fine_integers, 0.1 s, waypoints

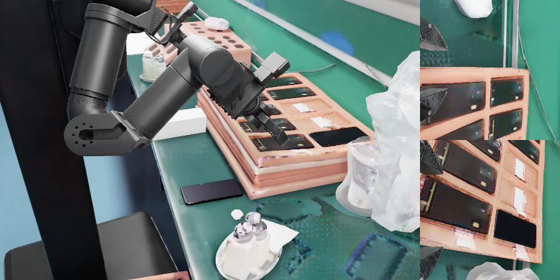R 337 -324 171, 62 27 -74, 20 -96 -19, 97. L 377 205 182, 74 -11 -67, -11 -99 4, 57. Camera -153 -1071 674, 33 79 -51, 92 -39 0
33705,-32351,17144,-27086,-1778,-9927,9730,37706,20457,18163,27905,-1354,12465,5695

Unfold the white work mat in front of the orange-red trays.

28240,-32623,17155,-27518,-126,-7345,9572,33017,21068,17365,28914,-1430,10555,4178
